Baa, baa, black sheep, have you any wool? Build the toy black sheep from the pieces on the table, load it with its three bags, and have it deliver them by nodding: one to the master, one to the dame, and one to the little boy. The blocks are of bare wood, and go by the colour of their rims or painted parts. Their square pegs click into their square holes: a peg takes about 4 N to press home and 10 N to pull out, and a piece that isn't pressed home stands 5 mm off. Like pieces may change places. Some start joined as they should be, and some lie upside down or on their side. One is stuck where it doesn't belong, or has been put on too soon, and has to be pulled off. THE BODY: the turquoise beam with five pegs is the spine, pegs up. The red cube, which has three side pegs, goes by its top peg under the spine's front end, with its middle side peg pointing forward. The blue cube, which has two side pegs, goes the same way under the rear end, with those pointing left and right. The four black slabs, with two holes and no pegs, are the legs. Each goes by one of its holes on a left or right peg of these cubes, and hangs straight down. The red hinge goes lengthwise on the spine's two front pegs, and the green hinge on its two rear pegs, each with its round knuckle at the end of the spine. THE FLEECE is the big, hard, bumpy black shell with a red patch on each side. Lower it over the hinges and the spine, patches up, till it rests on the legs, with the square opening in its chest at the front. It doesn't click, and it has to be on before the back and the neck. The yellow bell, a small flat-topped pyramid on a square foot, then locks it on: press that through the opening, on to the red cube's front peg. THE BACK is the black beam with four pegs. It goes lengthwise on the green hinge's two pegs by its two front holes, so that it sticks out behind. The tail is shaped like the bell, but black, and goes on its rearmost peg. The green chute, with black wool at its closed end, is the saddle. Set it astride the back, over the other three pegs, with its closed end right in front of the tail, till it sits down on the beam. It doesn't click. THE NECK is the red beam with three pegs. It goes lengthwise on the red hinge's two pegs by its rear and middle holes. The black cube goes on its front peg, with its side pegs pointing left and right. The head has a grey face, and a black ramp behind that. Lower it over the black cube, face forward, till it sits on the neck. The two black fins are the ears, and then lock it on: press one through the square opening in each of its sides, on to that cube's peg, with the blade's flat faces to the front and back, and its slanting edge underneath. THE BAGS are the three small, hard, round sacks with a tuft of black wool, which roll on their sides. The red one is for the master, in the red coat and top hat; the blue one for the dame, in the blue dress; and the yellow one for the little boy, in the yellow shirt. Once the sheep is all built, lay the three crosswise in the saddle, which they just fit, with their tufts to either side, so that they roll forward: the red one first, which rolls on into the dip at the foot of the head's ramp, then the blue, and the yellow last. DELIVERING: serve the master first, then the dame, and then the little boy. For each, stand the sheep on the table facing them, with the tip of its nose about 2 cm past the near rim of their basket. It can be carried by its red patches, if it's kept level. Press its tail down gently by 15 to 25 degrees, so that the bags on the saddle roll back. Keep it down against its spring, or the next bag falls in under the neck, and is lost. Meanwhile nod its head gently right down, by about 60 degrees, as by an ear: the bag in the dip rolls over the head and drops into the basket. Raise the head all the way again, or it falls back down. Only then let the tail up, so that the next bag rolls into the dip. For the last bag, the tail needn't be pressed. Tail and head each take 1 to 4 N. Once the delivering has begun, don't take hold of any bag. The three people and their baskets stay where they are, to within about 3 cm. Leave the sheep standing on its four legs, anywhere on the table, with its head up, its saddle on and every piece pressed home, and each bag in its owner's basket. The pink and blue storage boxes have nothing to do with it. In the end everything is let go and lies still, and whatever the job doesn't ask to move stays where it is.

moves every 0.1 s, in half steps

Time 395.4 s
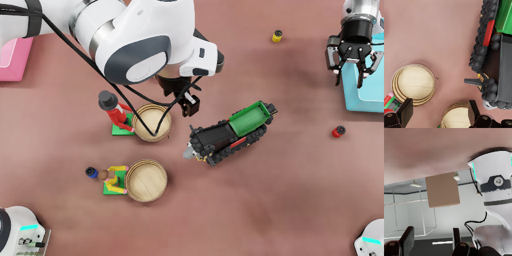C569 R599671343480521404596484477049e617597315 L485665328499600496564498423069e395556265

R509546494508470506500 L411478496505490503500
R512552493510468507500 L400478499505488503500
R507542497508474506500 L420478497506490502500
R507546497509472504500 L415478499504488501500
